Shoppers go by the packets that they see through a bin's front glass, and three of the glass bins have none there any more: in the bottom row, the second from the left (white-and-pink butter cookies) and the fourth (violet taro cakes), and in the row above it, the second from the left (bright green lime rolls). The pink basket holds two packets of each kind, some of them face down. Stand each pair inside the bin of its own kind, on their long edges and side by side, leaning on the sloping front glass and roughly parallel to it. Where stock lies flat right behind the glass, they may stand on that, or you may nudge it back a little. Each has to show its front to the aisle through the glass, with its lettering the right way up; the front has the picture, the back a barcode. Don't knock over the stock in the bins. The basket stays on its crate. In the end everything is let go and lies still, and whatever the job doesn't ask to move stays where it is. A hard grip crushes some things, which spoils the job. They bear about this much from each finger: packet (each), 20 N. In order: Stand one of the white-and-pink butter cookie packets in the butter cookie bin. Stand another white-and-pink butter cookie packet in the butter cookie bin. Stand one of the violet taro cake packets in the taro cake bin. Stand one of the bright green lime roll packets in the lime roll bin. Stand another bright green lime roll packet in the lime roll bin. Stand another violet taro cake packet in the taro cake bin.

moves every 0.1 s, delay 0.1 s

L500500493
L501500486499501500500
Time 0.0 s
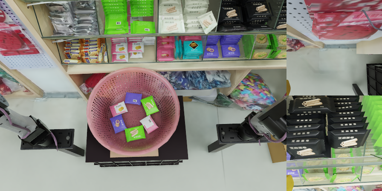C570 R642667366503557582600498497094 L355668363501588548600500498095

L507502475496498500500
L514503465494496500500
L532509461490493500495
L544514460487491500495
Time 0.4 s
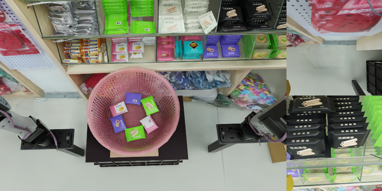C570 R642667366503557582600498497094 L357670355499590544600501501093

L559523465485492499494
L566528469485494498500
L567535470484493496500
L564537471484492495500
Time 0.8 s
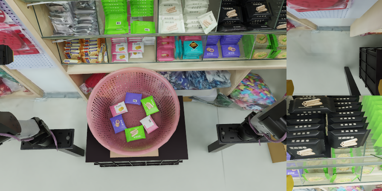C570 R642667366503557582600498497094 L377676348500594534600500500087

L562540474483491494500
L560541477482490495500
L559543482483489497500
L559544487484488499500
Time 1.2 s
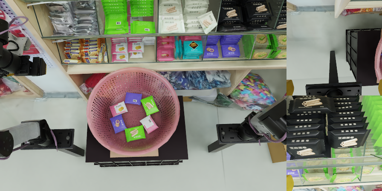C570 R642667366503557582600498497094 L403691340507599514600493497087

L559546493487486501500
L560548497490484503500
L562548499495482505500
L563548501500480505500
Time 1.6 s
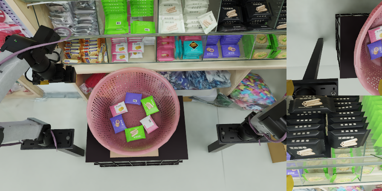C570 R642667366503557582600498497094 L422704337506600502600494501087

L563547501506479505500
L562547501511478504500
L563545499516478502500
L564544497520478499500
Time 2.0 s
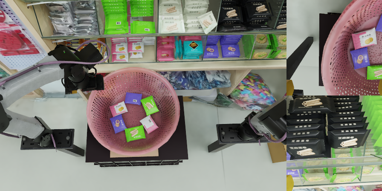C570 R642667366503557582600498497094 L447721334500600506599499512087

L563545493524479496500
L562546490527480493500
L549550489524484491500
L538553491522487490500
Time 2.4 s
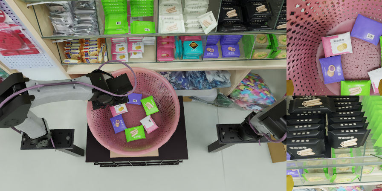C570 R642667366503557582600498497094 L468737327503597526597492521087

L515552498515490494500
L500549503511493498500
L490537507507495501500
L485527507505496503500
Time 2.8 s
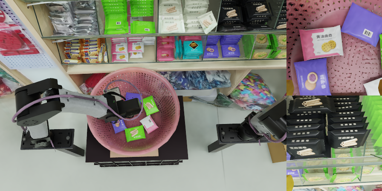C570 R642667366503557582600498497094 L470754324504594535596486526087

L489514506504497503500
L491507505504498503500
L491505504503498504500
L489505503503499505500
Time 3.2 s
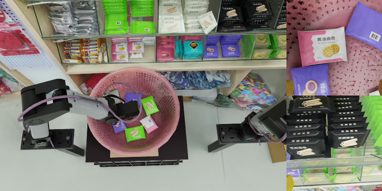C570 R642667366503557582600498497094 L471756325506593536595484527087

L487505503502499505500
L487505503502499505500
L488504502502499505500
L491503502501499504500
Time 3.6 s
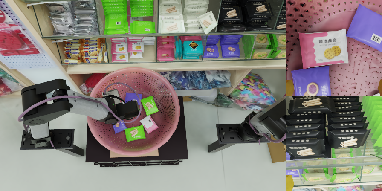C570 R642667366503557582600498497094 L469757325504593538595485527087

L494501501500500503500
L496500500
L497500500
hold
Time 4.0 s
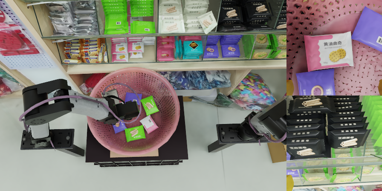C570 R642667366503557582600498497094 L468757325501592538595487527087

hold
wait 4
L501503501500499500500
L501507502
L500516505500498503500
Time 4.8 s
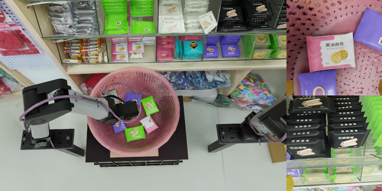C570 R642667366503557582600498497094 L467758325500593538595489528087

L500524508500497505500
L502527510499496505500
L507525513500495504500
L511520512500496501500
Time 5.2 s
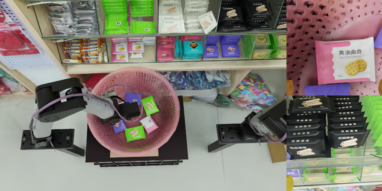C570 R642667366503557582600498497094 L464767327489593535595499531087

L511517511501497500500
L509512508
L509509506501498499500
L506506504
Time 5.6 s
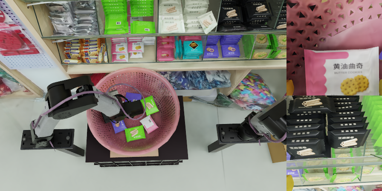C570 R642667366503557582600498497094 L465772329487593535594501533087

L507504504
L505503503
L504503503
L504502503501499499495
L504502503501499499495
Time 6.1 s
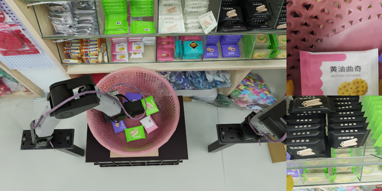C570 R642667366503557582600498497094 L465773330487593535594501534085

L504502502501499499494
L505501502501499499494
L504501502501499499494
L503501501500499499494
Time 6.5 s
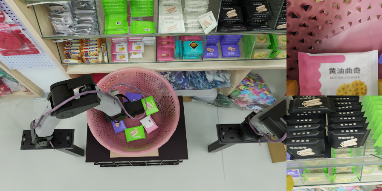C570 R642667366503557582600498497094 L465773330487593535594501534077

L503501500500499499494
L503501500500500499494
L503501500
L502501499
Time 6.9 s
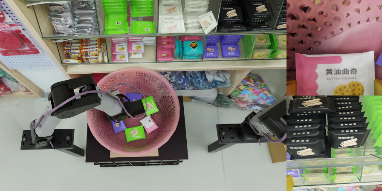C570 R642667366503557582600498497094 L465773331486592536594501534072

L502501499
L502501499499500499507
L502501500
L502501499
L502501499
L502501500
L502501499
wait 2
R497502493499499501500 L499496499
R495503486498498502500 L497491498499501500500
R485506476495498504483 L497477496499501501500
R476507469492498505483 L498463494500501502500
R456508469488496507474 L511446493505506502500
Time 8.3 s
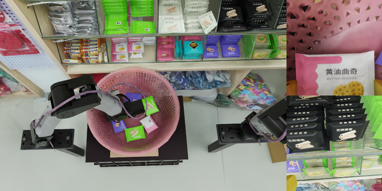C570 R642670361503561579600501496078 L466771330487593534594501534072

R442511471484495508483 L523434494510510502500
R428515473480490508474 L538433493521521499500
R420517474478487509483 L543436492529528498500
R419519472478483509478 L538441488538533498500
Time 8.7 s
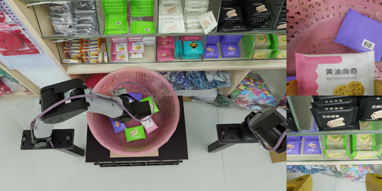C570 R621673354490572568599506508046 L479756326498589546598492519072

R421519471478482509486 L539441487543535497500
R424520470477479509491 L540434483548532493500
R425521470476477510500 L538427479551529489500
R427523470475475509500 L532427474548522487500
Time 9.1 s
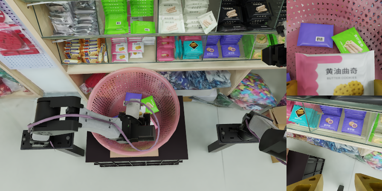C570 R597677349470581550594515531032 L490746318521570569598489482072

R427523471475474508500 L525429471543516485500
R428524471475473505500 L516440477532508487500
R429522472477473503500 L507452484523504489500
R430522471479474501500 L499464495516500493500
